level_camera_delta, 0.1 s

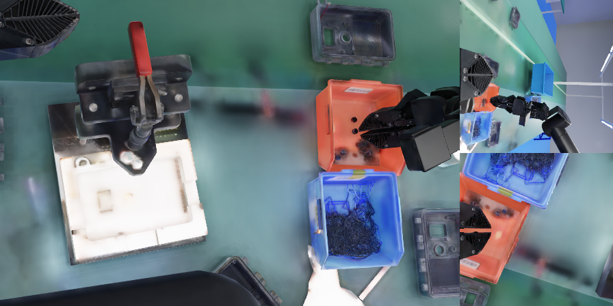R 444 774 209, -25 96 10, -40 -20 89, 6. L 1 486 200, 94 21 28, 28 0 -96, 0. Camera 866, 28 94 19, 96 -28 0

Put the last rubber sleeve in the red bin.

R502499503501500500494 L500500500
